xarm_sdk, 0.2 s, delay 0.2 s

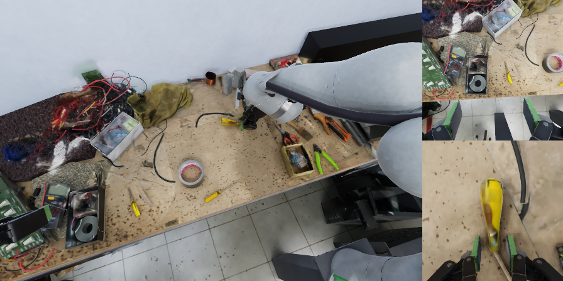R 622 -188 20, 16 39 -91, 92 -38 0, 39. L 353 388 389, 47 -1 -88, 0 -100 1, 88. Camera 214 77 775, 43 -13 -89, -30 -96 0
right.set_servo_cartesian([622.1, -187.9, 19.9, 180.0, -24.9, 67.6])
right.set_gripper_position(380)
left.set_servo_cartesian([352.6, 388.2, 388.8, 179.6, -28.1, 0.0])
left.set_gripper_position(850)

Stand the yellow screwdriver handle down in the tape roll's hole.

right.set_servo_cartesian([621.8, -187.0, 19.1, 180.0, -24.9, 67.5])
right.set_gripper_position(350)
